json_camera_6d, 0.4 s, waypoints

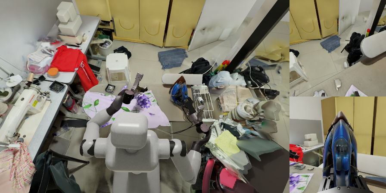R 299 10 1162, -42 -86 29, 90 -36 23, 35. L -22 -79 1244, 36 -34 87, 89 41 -21, 69. Camera 1327, 2 -48 -88
{"right": {"position": [0.299, 0.010, 1.162], "rotation": [0.097, -0.361, -0.928, 0.903, -0.361, 0.234], "gripper": 0.035}, "left": {"position": [-0.022, -0.079, 1.244], "rotation": [0.286, -0.844, -0.455, 0.886, 0.413, -0.209], "gripper": 0.069}}

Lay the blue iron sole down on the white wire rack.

{"right": {"position": [0.303, -0.009, 1.124], "rotation": [0.068, -0.384, -0.921, 0.904, -0.367, 0.220], "gripper": 0.012}, "left": {"position": [-0.021, -0.079, 1.244], "rotation": [0.286, -0.844, -0.454, 0.886, 0.413, -0.209], "gripper": 0.070}}
